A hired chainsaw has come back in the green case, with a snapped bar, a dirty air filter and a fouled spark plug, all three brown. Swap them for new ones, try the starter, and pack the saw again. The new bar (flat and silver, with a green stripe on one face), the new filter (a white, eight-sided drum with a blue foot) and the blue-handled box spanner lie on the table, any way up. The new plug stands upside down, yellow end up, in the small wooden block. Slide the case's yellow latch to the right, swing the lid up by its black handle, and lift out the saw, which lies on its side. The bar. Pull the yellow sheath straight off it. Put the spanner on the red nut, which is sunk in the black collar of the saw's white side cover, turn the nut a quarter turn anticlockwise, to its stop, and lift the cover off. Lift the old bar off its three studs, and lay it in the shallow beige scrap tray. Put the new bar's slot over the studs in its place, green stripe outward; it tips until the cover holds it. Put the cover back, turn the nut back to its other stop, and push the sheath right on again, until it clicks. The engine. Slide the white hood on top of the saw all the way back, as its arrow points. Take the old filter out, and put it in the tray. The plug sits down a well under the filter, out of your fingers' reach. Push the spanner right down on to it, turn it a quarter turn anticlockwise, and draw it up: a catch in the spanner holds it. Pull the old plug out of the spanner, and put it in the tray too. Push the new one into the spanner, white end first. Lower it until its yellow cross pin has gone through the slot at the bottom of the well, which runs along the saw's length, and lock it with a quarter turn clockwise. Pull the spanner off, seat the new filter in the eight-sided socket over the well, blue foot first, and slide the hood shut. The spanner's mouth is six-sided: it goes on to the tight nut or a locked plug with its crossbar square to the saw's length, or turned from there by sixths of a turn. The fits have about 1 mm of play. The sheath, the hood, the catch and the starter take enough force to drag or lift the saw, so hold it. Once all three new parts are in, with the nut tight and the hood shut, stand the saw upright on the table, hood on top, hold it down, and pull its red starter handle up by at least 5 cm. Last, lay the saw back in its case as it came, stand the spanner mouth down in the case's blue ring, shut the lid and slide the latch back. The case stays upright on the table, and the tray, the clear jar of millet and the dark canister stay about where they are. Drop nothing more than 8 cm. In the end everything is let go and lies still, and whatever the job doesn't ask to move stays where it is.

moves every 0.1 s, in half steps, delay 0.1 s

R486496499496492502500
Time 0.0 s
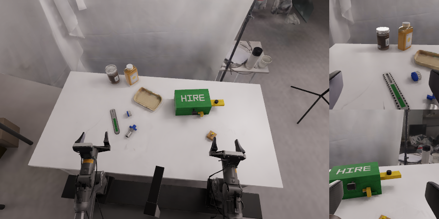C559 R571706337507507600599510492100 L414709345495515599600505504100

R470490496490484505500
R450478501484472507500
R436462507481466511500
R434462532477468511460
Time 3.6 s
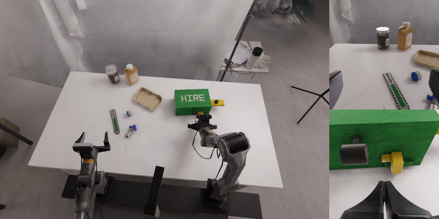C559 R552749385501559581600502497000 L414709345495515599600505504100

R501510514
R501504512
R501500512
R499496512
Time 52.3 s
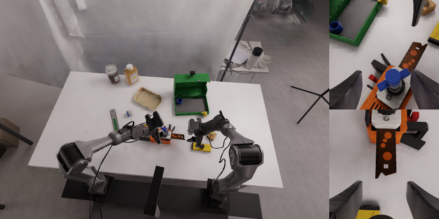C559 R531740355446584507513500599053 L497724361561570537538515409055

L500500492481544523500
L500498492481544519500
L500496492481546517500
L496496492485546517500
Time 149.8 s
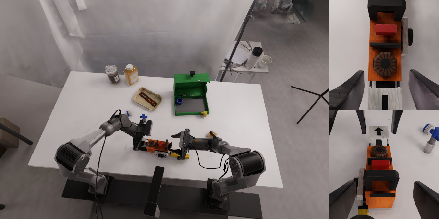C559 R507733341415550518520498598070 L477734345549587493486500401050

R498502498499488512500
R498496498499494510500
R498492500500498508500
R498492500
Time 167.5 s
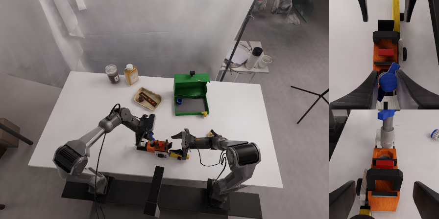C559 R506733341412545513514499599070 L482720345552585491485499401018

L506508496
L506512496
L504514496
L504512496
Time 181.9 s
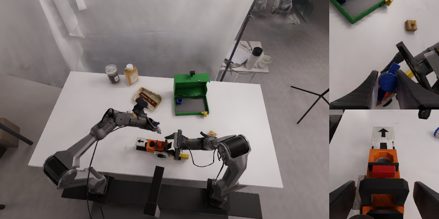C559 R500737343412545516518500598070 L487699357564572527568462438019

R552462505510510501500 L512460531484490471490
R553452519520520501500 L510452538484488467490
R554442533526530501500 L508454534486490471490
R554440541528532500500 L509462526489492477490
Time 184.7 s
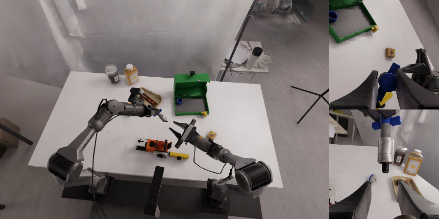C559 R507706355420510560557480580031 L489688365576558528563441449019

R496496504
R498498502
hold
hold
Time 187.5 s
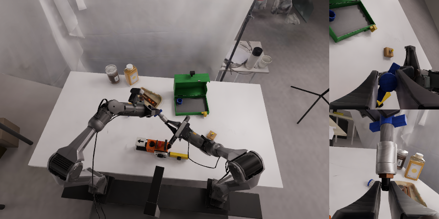C559 R503710360421511561558479579009 L489688365577558527562440450019

R550536499497514490492 L498502504
R555512509499522486492
R564506533495530480492
R569506552493538478492
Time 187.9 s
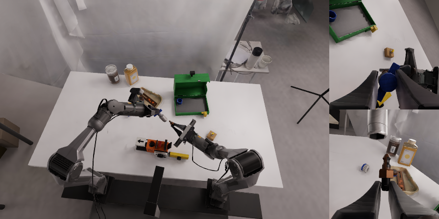C559 R510714361427516566562476575009 L489688365577558527563440450019

R560504569487538479492
R549496581487536481492
R532492566489528489492
R518494567487524491492
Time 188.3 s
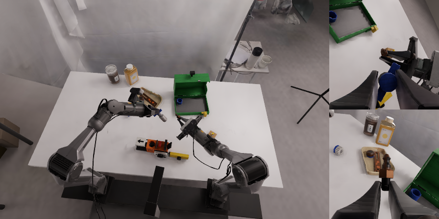C559 R519716372444529578573473563009 L489688365577558528563441449019

R508496574484522493492
R502500580482520493492
R488508579478516493492
R476514577478512495492
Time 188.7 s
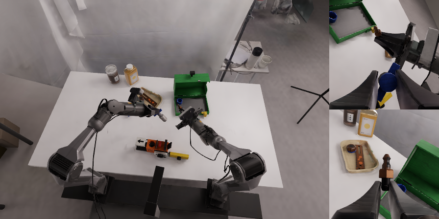C559 R520714386457540581580475554009 L489688366577558528563441449019

R468516576476512495492
R458522572478508497492
R450526567478506499492
R447528563478504501492
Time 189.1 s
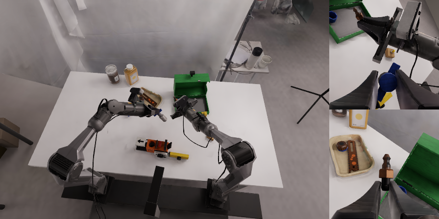C559 R514717399462551578583480553009 L489688366577558528563441449019

R443532557480500499492
R439536551482500501492
R437538548482498501492
R434542544482498503492
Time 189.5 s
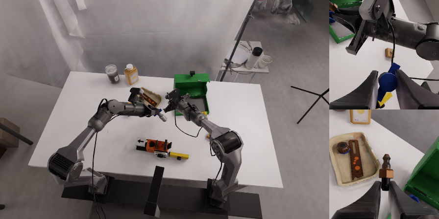C559 R505722407463558572582485555009 L489688366577558528563441449019

R434544540484498503492
R434546536484496503492
R436552532486494503492
R435554528488494503492
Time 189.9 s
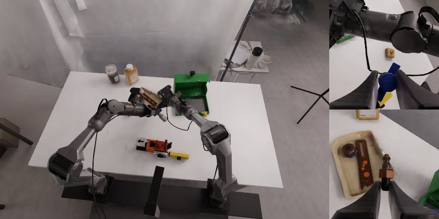C559 R495730414461564566582492557009 L489688366577558528563441449019

R435556524488494503492
R457538514492496500492
R463534512494496500492
R465530512494498502492
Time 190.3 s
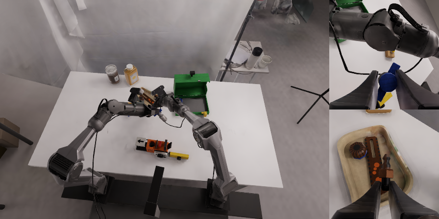C559 R486738417459568560580496560009 L489688366577558528563441449019

R465532512496498502492
R468532508496498502492
R472526508496498502492
R480518505
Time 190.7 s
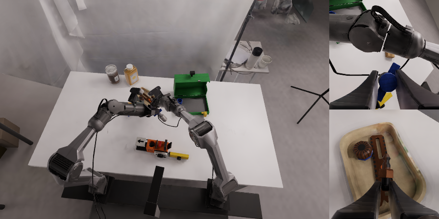C559 R480744419457570557579498561009 L489688366577558528563441449019

R482512505
R484510505498498502492
R484510505
R486512505
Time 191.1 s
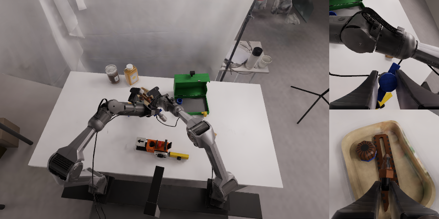C559 R478746420456570556579500562009 L489688366577558528563441449019

R486512505498498500492
R486510505
R490506503
R494502500
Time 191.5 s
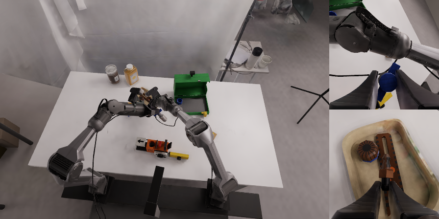C559 R476748420456571555578500562009 L489688366577558528563441449019

hold
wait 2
R498520502
R498540502
R498550504
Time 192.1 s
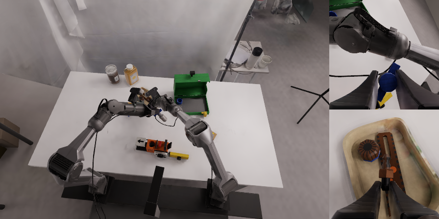C559 R476750420456571555578501562009 L489688366577558528563441449019

R500552502
R502538500
R502520500
R502508500
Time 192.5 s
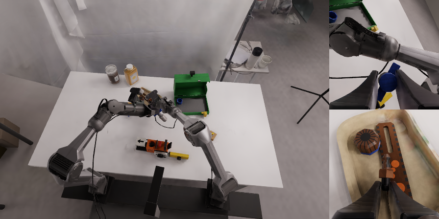C559 R476756420456571555578501562009 L489688366577558528563441449019

R502504500
R502504500
R502504500
R502504500500500500522
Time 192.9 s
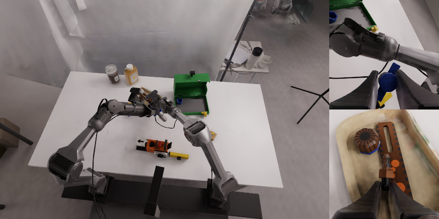C559 R476756420456571555578501562009 L489688366577558528563441449019

R502504498500500500522
R500502498500500500515
R500502500
hold
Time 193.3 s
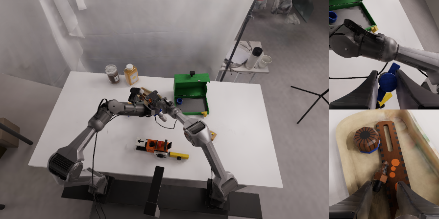C559 R476757420455571555578501562030 L489688366577558528563441449019

hold
hold
R504462498498502500500
R508426498
R529418486488514501500
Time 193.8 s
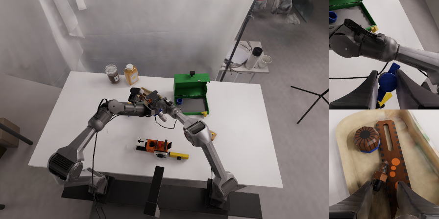C559 R476756420456571554578501562030 L489688366577558528563441449019

R549420479482524503500
R568442470474534503500
R580468462470538502500
R565486474478528499500
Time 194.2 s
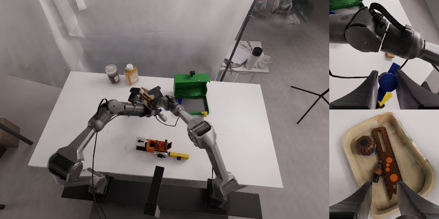C559 R482744415461576552585508552030 L489688366577558528563441449019

R567488474480528499507
R574488470480532497507
R563488477484528499500
R569486476484532499500
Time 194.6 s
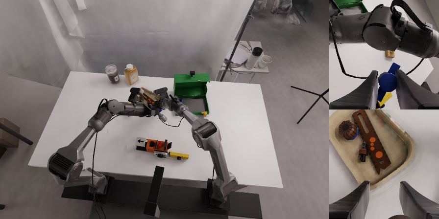C559 R491743410470582548592514536036 L489688366577558528563441449019

R576488470482536497500
R567490474486530497500
R573490472486532497500
R578492468486536495500
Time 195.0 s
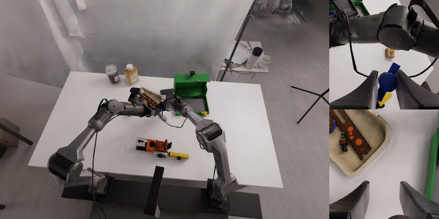C559 R501742405479587545597515517036 L489688366577558528563441449019

R569492472488532497500
R572492470490534495500
R580492466490536495500
R570494468492534494500
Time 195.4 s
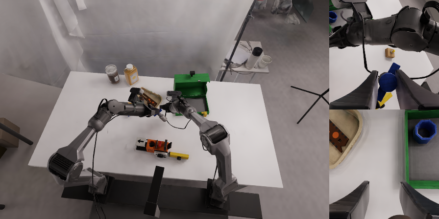C559 R510741400487590542599514500036 L489688366577558528563441449019

R574494466492536494500
R580494462492538492500
R572494468494534494500
R576496466494536492500
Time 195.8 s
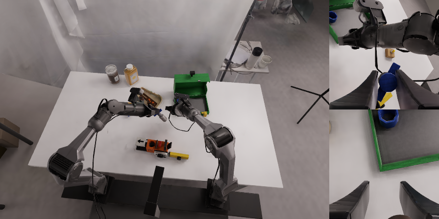C559 R522741393498592539597511478036 L489688366577558528563441449019

R582496459496538492500
R574496462496534492500
R578496460498536492500
R580496458497540490500
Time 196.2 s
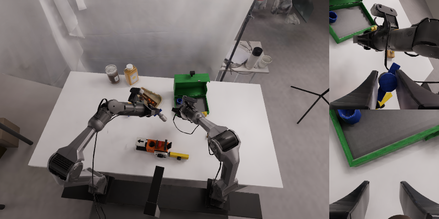C559 R532741386508593536592507461036 L489688366577558528563441449019

R574496462498536492500
R578498458499536490500
R582498453499538490500
R576498458501536490500
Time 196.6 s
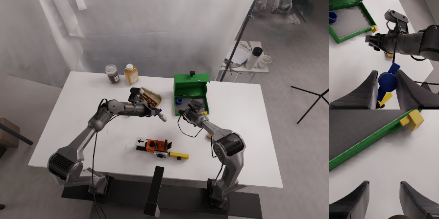C559 R540741380516593534584505447036 L489688366577558528563441449019

R578498456501538490500
R579498450503538488500
R575498452503536488500
R572500454503532488500
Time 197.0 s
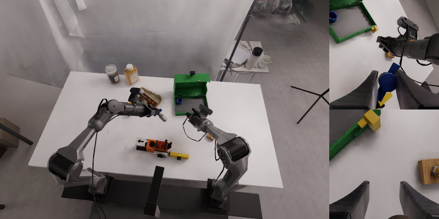C559 R552741372527591530571502430036 L489688366577558528563441449019

R564500460503528490500
R558500463504526492500
R550500469504522492500
R543498474502518492500
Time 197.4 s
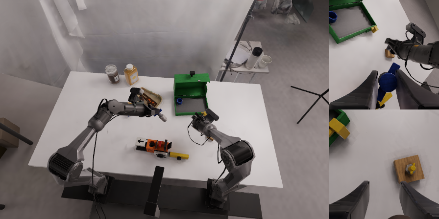C559 R558742367533590529562502422036 L489688366577558528563441449019

R535496480502514492500
R531496482502512492500
R531498484500510494500
R531498484500510494500
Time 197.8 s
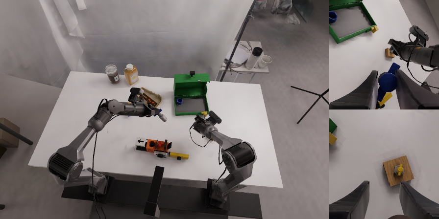C559 R561742364536589528558502418036 L489688366577558528563441449019

R531498482500510494500
R529498482502512492500
R527496484502510492500
R523496489500506494500
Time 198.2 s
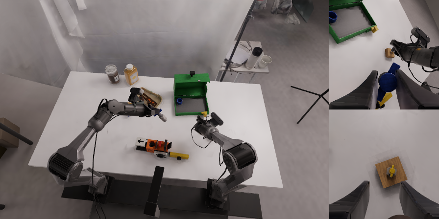C559 R564743362538589526554502416036 L489688366577558528563441449019

R518494493500504494500
R516494495500504494500
R516496495500504494500
R516496495
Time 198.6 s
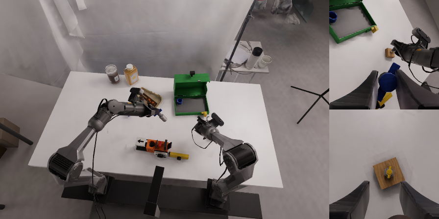C559 R565743362539588526553502415036 L489688366577558528563441449019

R514496495
R510498495
R506498498
hold
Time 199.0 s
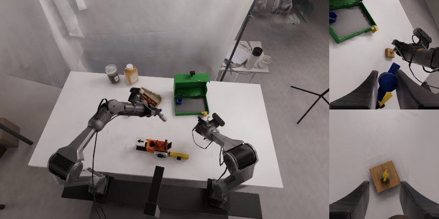C559 R566742361541587526552500415036 L489688366577558528563441449019

hold
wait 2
R506514504500492502500
R512528507500484502500
R515538513500484502500
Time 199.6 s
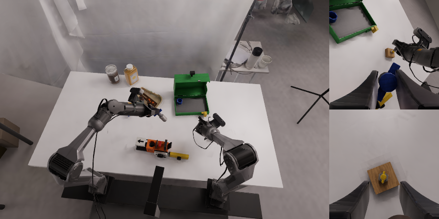C559 R567743361541587526553500415036 L489688366577558528563441449019

R511542517500488502500
R509544518498492500500
R511546515
R505532510
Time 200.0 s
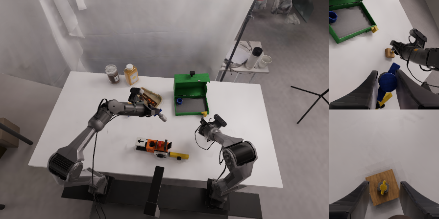C559 R571749363540587528557501418036 L489688366577558528563441449019

R500520506
R496512502
R496512500
R496512500
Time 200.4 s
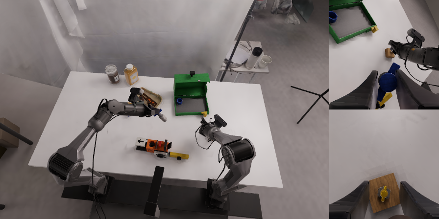C559 R571750364540587529558501418036 L489688366577558528563441449019

R496512500
R496508500500498502465
R498506500500500502464
R498502500500500500480
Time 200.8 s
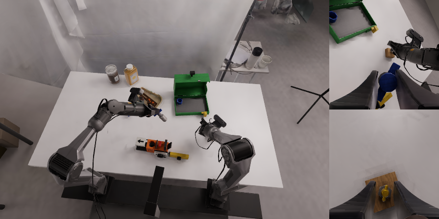C559 R571752364539588529558501419015 L489688366577558528563441449019

R500502500500500500492
R500502500500500500492
R500500500500500500492
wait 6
R500484498
R500468498
R498452498
R498436502502502502492
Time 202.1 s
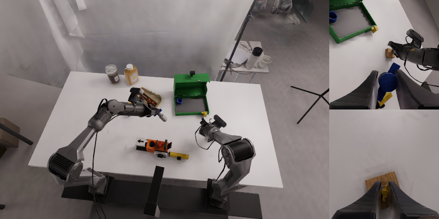C559 R571750363539588527558499419009 L489688366577558528563441449019

R482426501507508516492 L502484494500498492490
R468422498510514528492 L501468488499498482490
R458424494510520538492 L503446478496496470490
R454426493510522543492 L502430470496494460490
